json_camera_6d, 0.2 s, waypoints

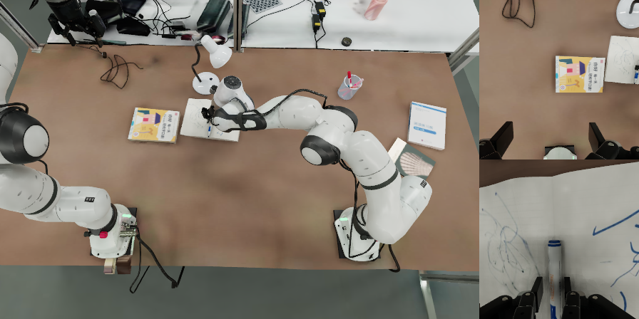R -138 -188 1351, -31 30 90, 94 26 23, 30. L -514 -387 922, -1 46 89, 100 6 -1, 89. Camera 1216, 2 -37 -93
{"right": {"position": [-0.138, -0.188, 1.351], "rotation": [0.159, -0.919, 0.362, 0.938, 0.255, 0.235], "gripper": 0.030}, "left": {"position": [-0.514, -0.387, 0.922], "rotation": [0.057, -0.889, 0.455, 0.998, 0.056, -0.015], "gripper": 0.089}}

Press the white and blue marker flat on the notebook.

{"right": {"position": [-0.142, -0.188, 1.355], "rotation": [0.145, -0.918, 0.369, 0.938, 0.246, 0.243], "gripper": 0.030}, "left": {"position": [-0.514, -0.387, 0.922], "rotation": [0.057, -0.889, 0.455, 0.998, 0.056, -0.015], "gripper": 0.089}}
